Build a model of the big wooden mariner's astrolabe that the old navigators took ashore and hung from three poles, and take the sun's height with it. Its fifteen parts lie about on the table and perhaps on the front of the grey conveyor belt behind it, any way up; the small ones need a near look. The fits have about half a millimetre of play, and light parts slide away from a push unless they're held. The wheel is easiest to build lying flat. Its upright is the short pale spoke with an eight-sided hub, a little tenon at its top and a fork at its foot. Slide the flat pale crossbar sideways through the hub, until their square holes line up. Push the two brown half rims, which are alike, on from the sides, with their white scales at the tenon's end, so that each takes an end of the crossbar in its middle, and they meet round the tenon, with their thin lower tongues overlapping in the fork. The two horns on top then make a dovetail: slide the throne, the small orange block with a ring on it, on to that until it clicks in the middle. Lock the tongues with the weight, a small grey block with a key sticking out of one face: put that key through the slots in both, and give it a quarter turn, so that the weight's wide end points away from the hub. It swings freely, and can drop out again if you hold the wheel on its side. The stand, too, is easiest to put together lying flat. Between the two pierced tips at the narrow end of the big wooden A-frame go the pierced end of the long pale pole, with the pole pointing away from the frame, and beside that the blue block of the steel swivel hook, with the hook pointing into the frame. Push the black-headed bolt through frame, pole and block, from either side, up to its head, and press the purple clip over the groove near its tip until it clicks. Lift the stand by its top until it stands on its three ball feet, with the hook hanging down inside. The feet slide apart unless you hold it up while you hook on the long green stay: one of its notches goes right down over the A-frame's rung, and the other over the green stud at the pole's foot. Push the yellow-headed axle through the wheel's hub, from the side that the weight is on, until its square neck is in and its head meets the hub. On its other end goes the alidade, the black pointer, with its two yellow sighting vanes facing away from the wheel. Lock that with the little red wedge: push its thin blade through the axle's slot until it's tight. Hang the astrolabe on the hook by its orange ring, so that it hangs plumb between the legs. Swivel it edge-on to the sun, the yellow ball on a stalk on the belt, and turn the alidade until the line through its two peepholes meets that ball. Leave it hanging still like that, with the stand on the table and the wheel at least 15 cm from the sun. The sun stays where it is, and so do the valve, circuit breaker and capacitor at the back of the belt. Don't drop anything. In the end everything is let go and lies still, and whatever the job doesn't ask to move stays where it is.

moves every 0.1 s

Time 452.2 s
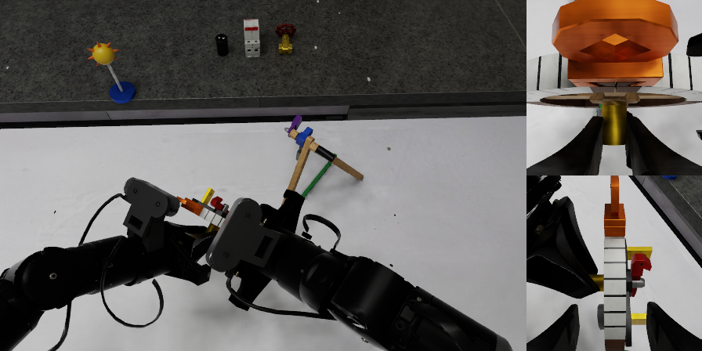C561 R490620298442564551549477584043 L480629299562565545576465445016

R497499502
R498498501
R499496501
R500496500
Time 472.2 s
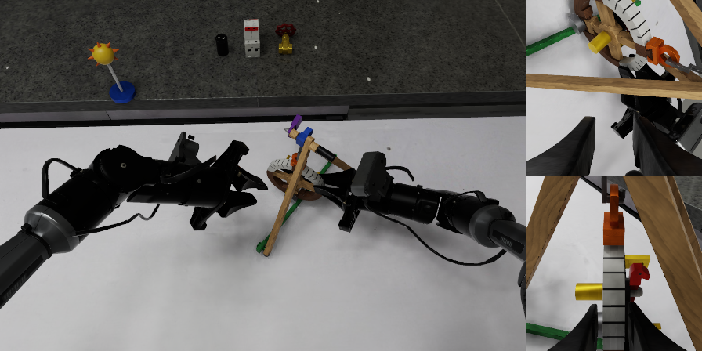C561 R526651332415533541544502590017 L497631318573564524547428551026

R501502500
hold
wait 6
R500501499500500500508
R500501499500500500508
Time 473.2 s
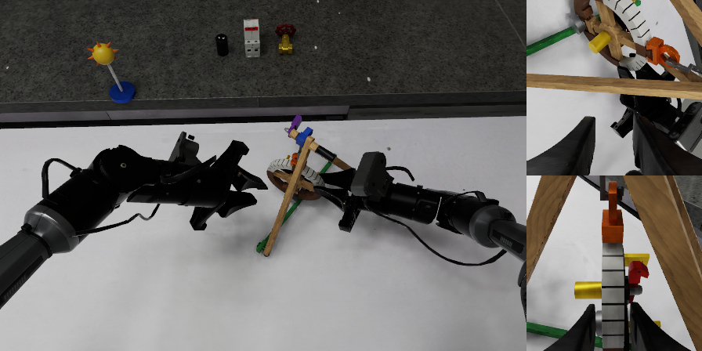C561 R526651332415534541544503590022 L497631318573564524547428551026

hold
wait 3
R502499499
R503498498
R505497497
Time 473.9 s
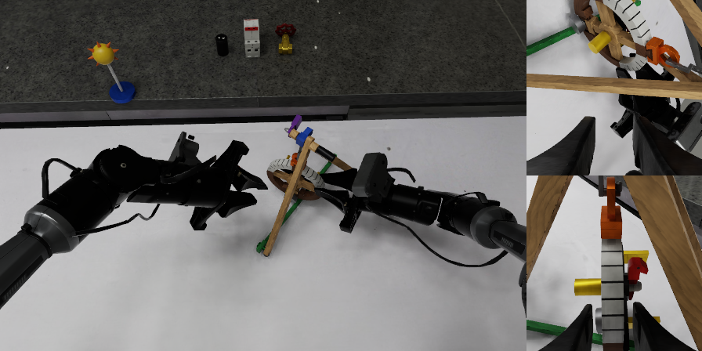C561 R527652332415534541545503589024 L497631318573564524547428551026

R506495496
R506494495
R506494493
R505493492
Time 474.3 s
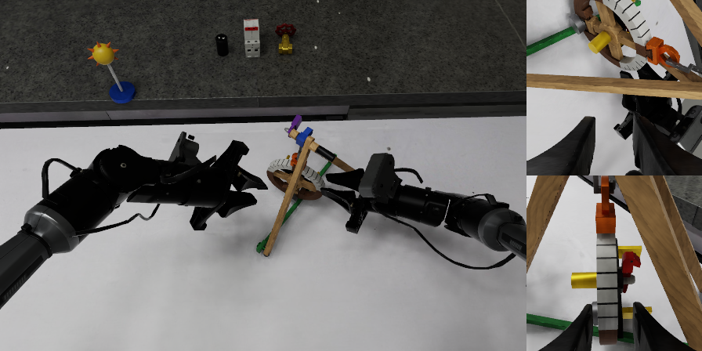C561 R530651332416534542546502589024 L497631318573564524547428551026

R505493492
R507492490
R510491488
R507493490
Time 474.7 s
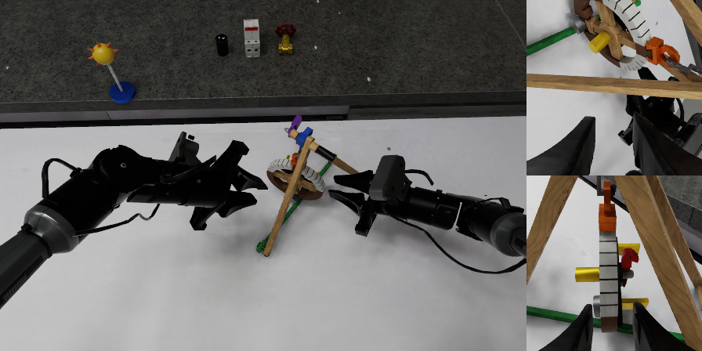C561 R534649330416534542546502589024 L497631318573564524547428551026

R507493490
R506494491
R507494491
R506495491
